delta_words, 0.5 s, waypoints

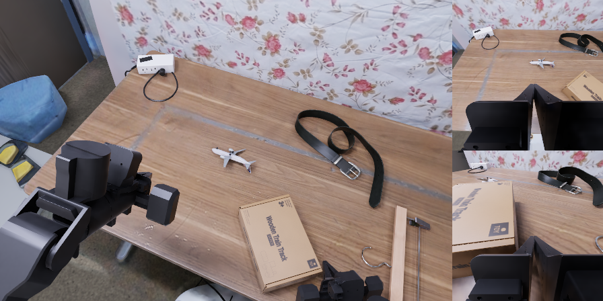R 250 744 177, -12 41 90, 99 2 12, 0. L -145 493 280, 28 63 73, 93 0 -36, 0. Camera 783, 1 82 57, 100 -1 0

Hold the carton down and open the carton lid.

R left 8 near 4 tipaway 0 L right 0
